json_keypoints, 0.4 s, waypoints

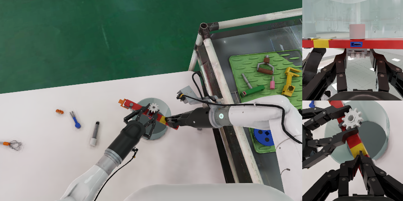R 536 -64 157, 21 60 -77, 57 -72 -40, 0. L 578 -4 159, 81 -54 -22, 56 83 1, 40. Camera 235 -3 1037, 40 1 -92, 2 -100 0
{"right": {"points": [510.9, -135.4, 249.7, 530.1, -56.4, 160.8, 541.6, -70.7, 152.8]}, "left": {"points": [481.1, 61.0, 185.1, 595.0, 20.4, 159.3, 561.5, -29.1, 158.6]}}

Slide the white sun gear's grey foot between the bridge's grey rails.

{"right": {"points": [510.4, -137.9, 247.7, 529.3, -60.2, 157.6, 540.7, -74.7, 149.8]}, "left": {"points": [471.5, 65.7, 184.6, 574.3, 8.8, 158.2, 563.1, -7.8, 157.9]}}
